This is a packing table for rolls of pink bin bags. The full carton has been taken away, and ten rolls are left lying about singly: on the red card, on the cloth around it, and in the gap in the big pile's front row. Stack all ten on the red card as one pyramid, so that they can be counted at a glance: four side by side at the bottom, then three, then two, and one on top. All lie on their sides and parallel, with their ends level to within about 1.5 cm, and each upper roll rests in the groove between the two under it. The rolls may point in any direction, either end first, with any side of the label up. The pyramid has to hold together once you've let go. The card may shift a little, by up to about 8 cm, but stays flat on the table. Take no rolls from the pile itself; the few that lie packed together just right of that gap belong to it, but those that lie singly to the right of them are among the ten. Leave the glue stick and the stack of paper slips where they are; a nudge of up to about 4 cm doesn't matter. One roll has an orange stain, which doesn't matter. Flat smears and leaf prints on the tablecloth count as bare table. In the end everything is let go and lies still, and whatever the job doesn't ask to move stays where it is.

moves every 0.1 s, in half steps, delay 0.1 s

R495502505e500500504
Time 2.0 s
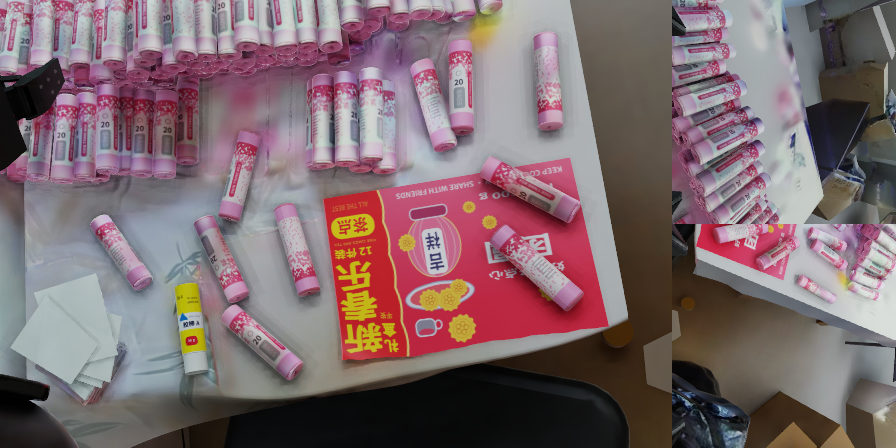C570 R564651273483583554594498533105e546632177 L377652336526558577595500468105e376648224

R482508520502494504500e505504511
R463516543503488506500e511506523
R443526561503484508500e516508536
R420532574505480511500e520510546
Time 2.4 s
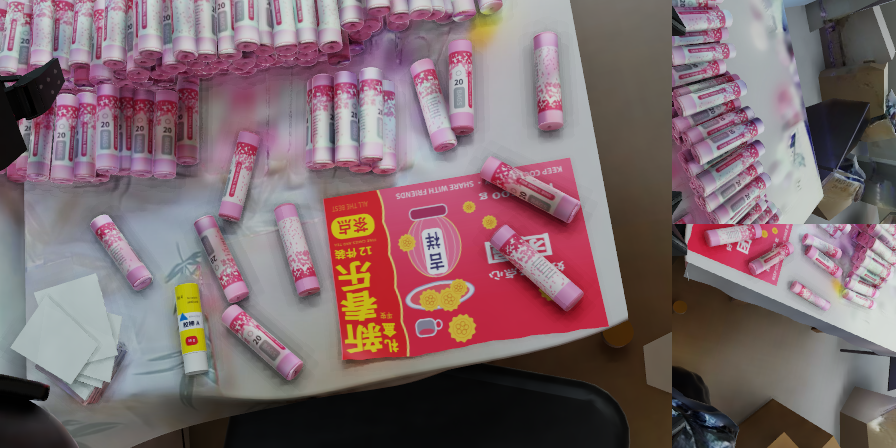C570 R559654279478581554593500538105e547633180 L377652336526558577595500468105e376648224

R403536578504478514500e523510554
R389540578501474512500e526508563
R376544571499472510500e529504569
R368550560497472508500e529500571
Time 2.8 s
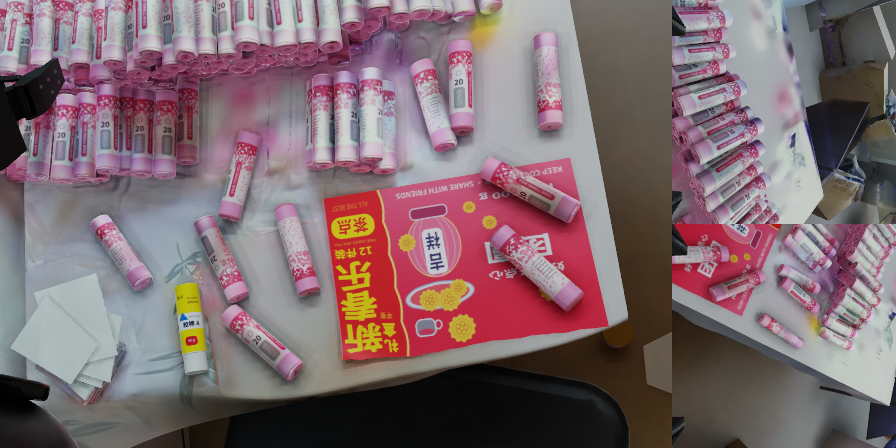C570 R539662295463578551585507552105e552634191 L377652336526558577595500468105e376648224

R368556542493474505500e529494573
R374562521488476501500e529490571
R387566502486476498500e529484569
R408572485483480494500e528478565
